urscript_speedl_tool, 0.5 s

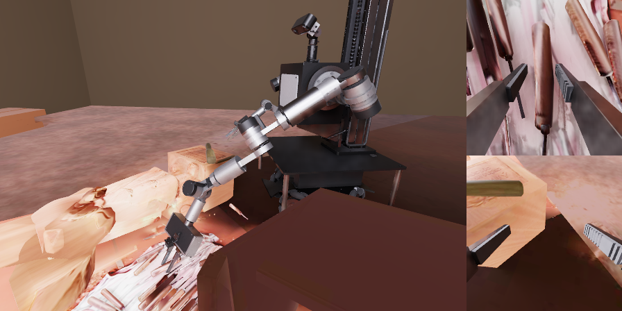R -31 408 1449, -78 62 -8, -10 0 99, 92. L -244 681 693, -46 85 -27, -64 -10 76, 34. Camera 702, 0 34 94, 100 0 0

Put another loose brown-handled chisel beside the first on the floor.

speedl(in_tool([0.000, 0.000, 0.000, 0.00, 0.00, 0.00]), a=5) # right
rq_move(0) # right
speedl(in_tool([-0.001, 0.000, 0.001, 0.00, 0.00, 0.01]), a=5) # left
rq_move(255) # left
